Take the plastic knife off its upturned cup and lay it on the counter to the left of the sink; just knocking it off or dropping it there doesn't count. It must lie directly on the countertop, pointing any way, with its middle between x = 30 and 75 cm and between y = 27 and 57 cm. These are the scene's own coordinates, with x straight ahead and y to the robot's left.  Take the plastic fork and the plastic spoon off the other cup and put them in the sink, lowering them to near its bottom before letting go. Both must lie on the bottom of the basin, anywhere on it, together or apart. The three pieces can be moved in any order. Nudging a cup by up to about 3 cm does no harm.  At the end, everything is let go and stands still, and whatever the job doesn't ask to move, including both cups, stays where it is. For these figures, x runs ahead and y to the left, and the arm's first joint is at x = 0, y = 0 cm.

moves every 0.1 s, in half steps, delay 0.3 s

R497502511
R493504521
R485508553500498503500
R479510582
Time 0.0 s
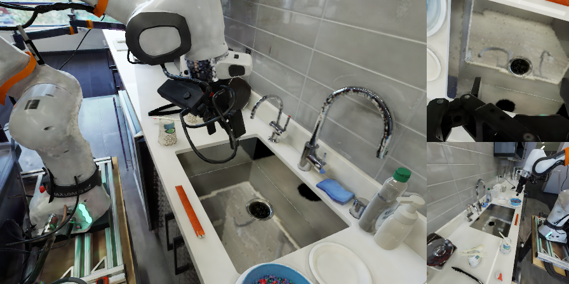C534 R509587382523597502442512580089e380492367

R468516622500498506492
R460520651502496507492
R454524669500496508491
R451526675499496510500
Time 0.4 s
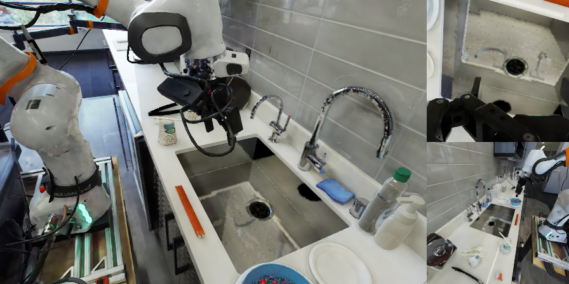C534 R507589391522598501440512579087e381491367

R452528676500496511493
R454528678500498511495
R461526679500498511492
R465526683500498511500
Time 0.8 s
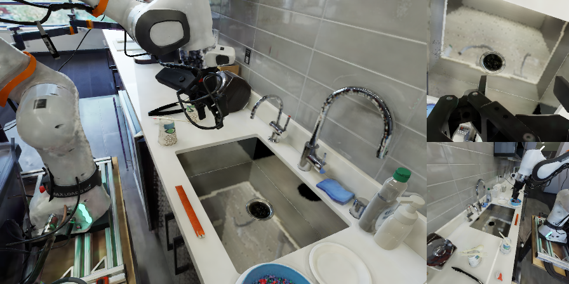C534 R499593416518598501437511577076e385490368

R468526686500498511493
R469528690500496511500
R470530693500496511492
R467532696500498514500
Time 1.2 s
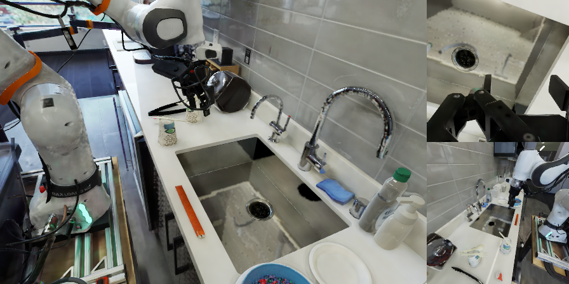C534 R491596441515599501434509575068e393487374

R465532697500498514492
R465532697500498514500
R465534697500498514493
R467534696497498514500
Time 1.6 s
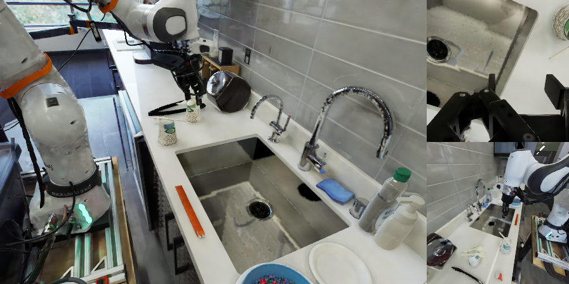C534 R484600467511599501431507572059e406485385

R468532689496496513493
R472530682495496511500
R477526659493498510495
R484524637494498509500
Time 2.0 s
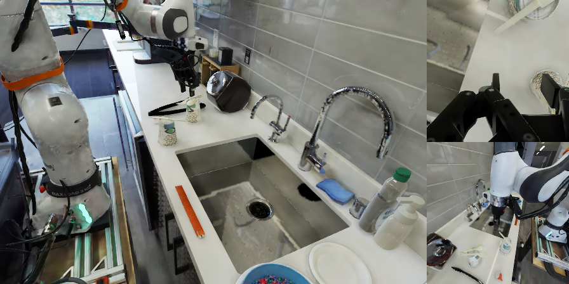C534 R476604495505600503429502570051e420487399

R493516602494500506500
R501510574496500504500
R505504544494502503500
R508498524
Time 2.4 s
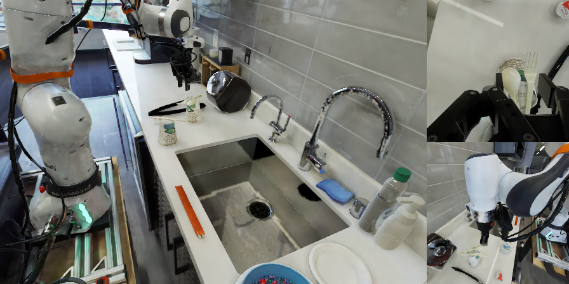C534 R471608515501600502427499569045e430493411

R507494513
R506494508
R506494506
R503496506
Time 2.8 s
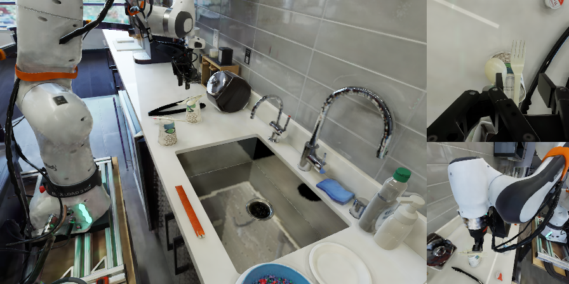C534 R471609520499600502427498569045e434496415

R501498504
hold
hold
hold
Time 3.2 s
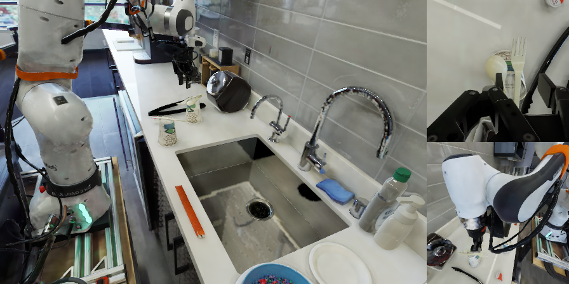C534 R472608521499600500428500569045e435496416

hold
hold
hold
R493504496
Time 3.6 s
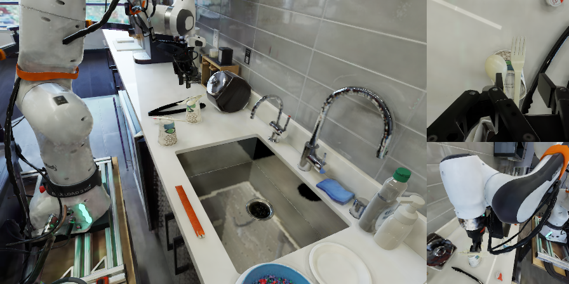C534 R472609521499600500428500569045e435497417

R484510493
R469526489
R454542484501502499500
R459564485
R472578489
R487588490
R497592494
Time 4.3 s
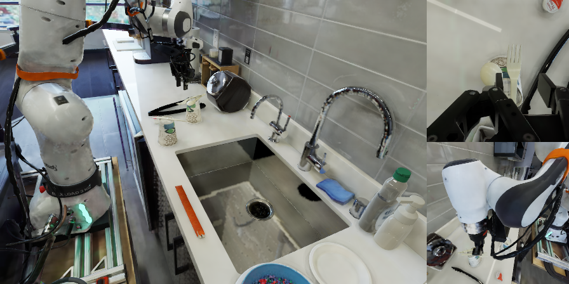C534 R467613520499600498428500569045e435497417

R504584496
R506576497
R506556497
R507538496
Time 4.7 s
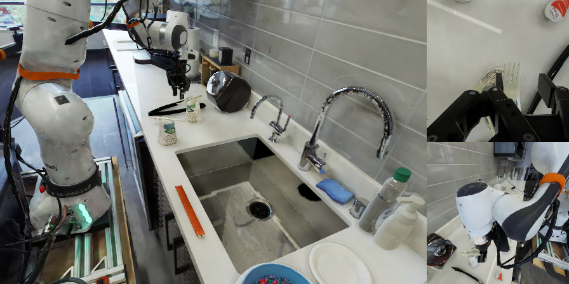C534 R465625519499600498428501570045e437499420

R506520497
R506508497
R504504496
R503502497
